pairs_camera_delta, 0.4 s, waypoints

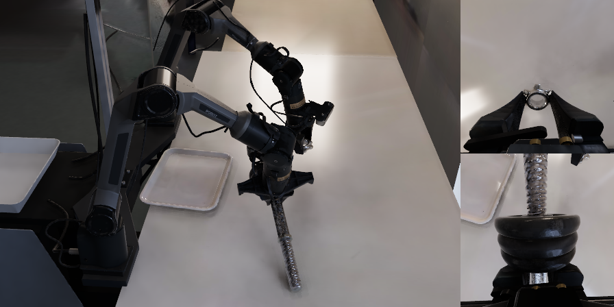R 99 100 1260, 3 52 85, 99 -15 6, 22. L 198 -26 1508, 24 77 59, -48 62 -62, 46. Camera 841, 0 -85 -53

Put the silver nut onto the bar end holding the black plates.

R: position x=+2 y=-6 z=-2 rotation rx=+1.1 ry=+0.5 rz=-0.9 grip=-22 | L: position x=-20 y=-26 z=-34 rotation rx=-8.7 ry=+14.6 rz=-11.8 grip=-16
